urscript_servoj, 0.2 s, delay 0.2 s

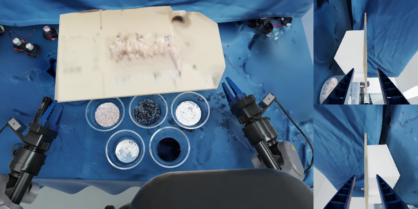R joints 2 -20 -1 -73 33 -40 46, 444 -229 138, 91 41 0, 0 0 -100, 44. L joints 7 30 2 -64 -21 -55 -44, 387 335 138, 92 -38 0, 0 0 100, 49. Camera 144 21 899, 30 -1 -96, -4 -100 0
servoj([0.0293, -0.3546, -0.0246, -1.2716, 0.5762, -0.7022, 0.8045]) # right
rq_move(145) # right
servoj([0.1257, 0.5278, 0.0365, -1.1178, -0.3613, -0.9557, -0.7724]) # left
rq_move(132) # left

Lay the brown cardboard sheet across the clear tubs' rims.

servoj([-0.0282, -0.3464, -0.0140, -1.2305, 0.5799, -0.6836, 0.8012]) # right
rq_move(143) # right
servoj([0.0786, 0.5190, 0.0241, -1.1015, -0.3701, -0.9263, -0.7754]) # left
rq_move(147) # left
